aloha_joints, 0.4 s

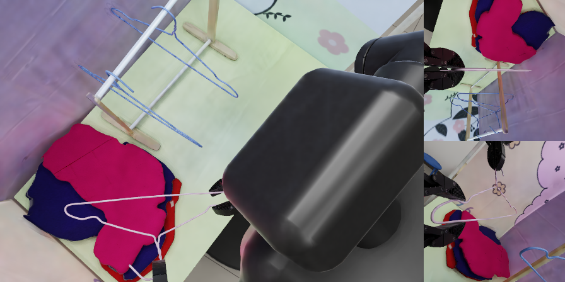R joints 53 -23 30 -119 -19 -7 22, 120 69 229, 54 82 -19, 59 -53 -60, 46. L joints 135 35 61 -158 106 0 -22, 138 246 355, 61 -53 -59, 26 -56 78, 4. Camera 127 76 1012, 11 -16 -98, -82 -58 0
[2.357, 0.616, 1.058, -2.754, 1.857, 0.001, -0.392, 0.04, 0.922, -0.394, 0.515, -2.085, -0.324, -0.126, 0.385, 0.44]

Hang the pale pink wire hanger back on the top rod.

[2.357, 0.612, 1.052, -2.757, 1.856, -0.003, -0.392, 0.59, 0.923, -0.395, 0.516, -2.087, -0.323, -0.126, 0.386, 0.00]
